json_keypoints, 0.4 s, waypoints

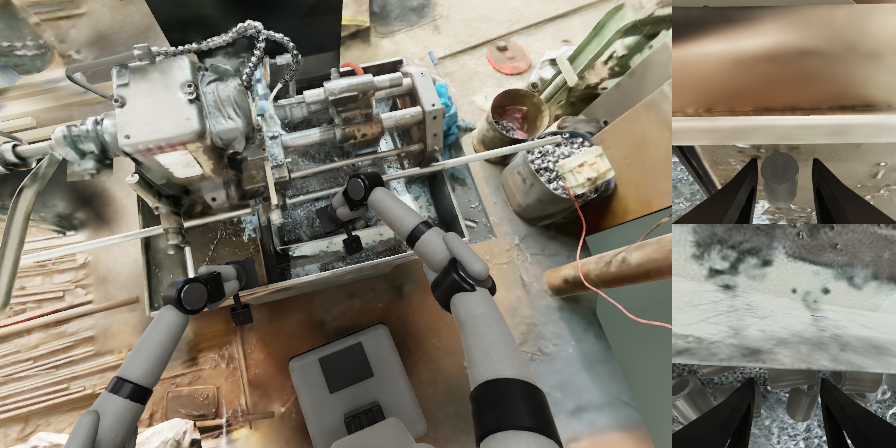R 514 -108 54, 8 17 -98, -9 98 16, 41. L 459 153 120, 29 -2 -96, 13 99 2, 34. Camera 256 -22 986, 26 -10 -96, -35 -94 0
{"right": {"points": [505.3, -127.6, 171.9, 516.9, -137.7, 49.1, 511.7, -77.5, 58.9]}, "left": {"points": [424.8, 155.3, 234.9, 462.6, 179.9, 120.4, 455.5, 126.7, 119.3]}}

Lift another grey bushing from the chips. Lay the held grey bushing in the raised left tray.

{"right": {"points": [505.2, -130.0, 169.3, 515.6, -119.8, 49.8, 513.9, -100.2, 53.0]}, "left": {"points": [426.1, 156.9, 234.8, 461.2, 163.7, 119.9, 458.7, 143.9, 119.7]}}
